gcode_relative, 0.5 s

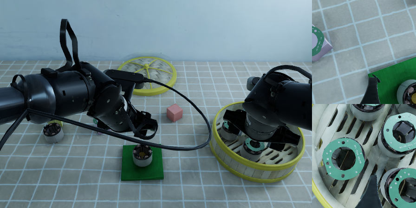R 374 -214 94, 41 -27 -87, -52 -85 2, 59. L 392 74 103, 46 -15 -87, -30 -95 1, 57. Camera 11 20 514, 75 -1 -67, -1 -100 1

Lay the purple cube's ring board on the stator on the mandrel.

T1 G91 G1 X-6.9 Y2.5 Z12.2 A0.0 B0.0 C0.0 S60.1
T2 G91 G1 X32.9 Y36.9 Z-4.1 A0.6 B-0.1 C19.5 S57.6
